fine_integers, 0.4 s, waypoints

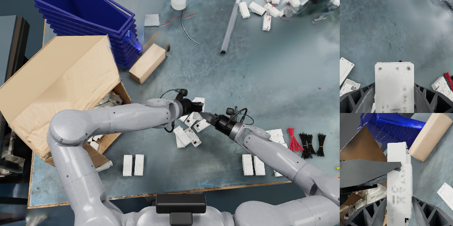R 438 -115 208, 57 78 -26, 31 -49 -81, 26. L 470 -104 217, 41 -65 -64, -35 -76 56, 37. Camera 50 34 1220, 36 -1 -93, 0 -100 1
43849,-11536,20770,-19151,485,-8343,2583,47048,-10355,21689,23460,-2462,6828,3717

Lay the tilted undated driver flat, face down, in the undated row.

43850,-11536,20773,-19146,482,-8345,4032,47139,-10430,21867,23455,-2455,6830,2216
